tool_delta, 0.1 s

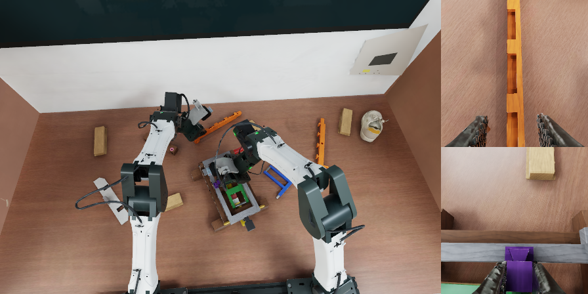R -3 759 284, -63 72 -28, -40 1 92, 15. L -83 791 520, 50 78 38, 61 -1 -79, 37. Camera 865, -1 88 48, 100 1 0

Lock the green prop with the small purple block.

R497500503501499501485 L500500500500500500501
